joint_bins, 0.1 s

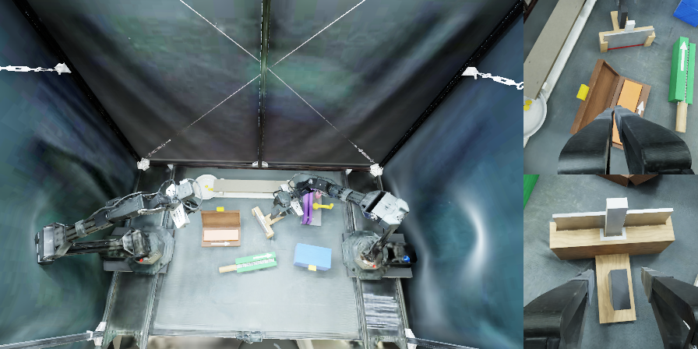R joints -44 10 29 64 50 -114, 163 -73 101, -32 66 -68, 88 47 4, 39. L joints 22 -43 33 -1 57 -4, 103 219 305, 24 -64 -73, -91 -42 6, 0. Camera -218 -1 1239, 44 -1 -90, 2 -100 2

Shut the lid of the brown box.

131 120 128 119 129 143 164 131 134 122 126 134 124 0
